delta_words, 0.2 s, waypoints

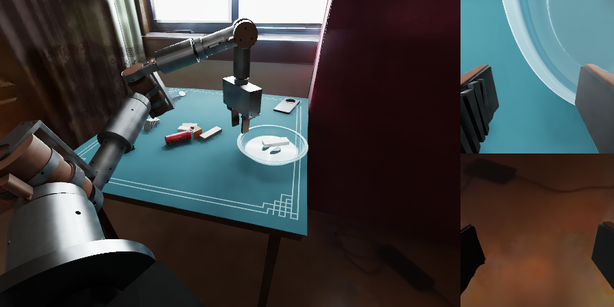R 728 803 61, 48 69 55, 77 -3 -64, 72. L 30 364 654, 0 100 0, 55 0 -84, 47. Base. Head 41 37. Camera 439, -1 59 81, 100 1 0

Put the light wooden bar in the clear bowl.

R right 0 L left 6 away 4 ccw 1 open 1 B500500500 E499499
